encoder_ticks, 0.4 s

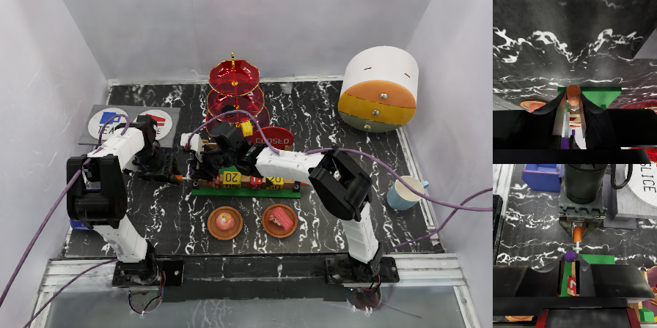R joints 54 116 81 5 -31 -18, 270 180 117, 4 90 -44, 100 -3 3, 17. L joints 1 99 64 -57 7 -87, 290 250 48, -1 -11 -99, 100 -5 -1, 20. Camera -189 3 940, 51 1 -86, -1 -100 -2
2660,3370,2975,2101,1698,1841,17,2056,3170,2779,1404,2125,1057,20

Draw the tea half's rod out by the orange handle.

2659,3399,2979,2111,1703,1843,0,2057,3170,2779,1403,2125,1057,11
